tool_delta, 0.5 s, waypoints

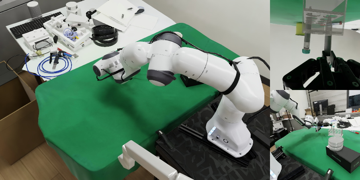R -3 930 1212, 58 19 79, -81 3 58, 15. Camera 1053, 1 74 68, 100 -1 0

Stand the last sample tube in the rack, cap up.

R521504508501504499485
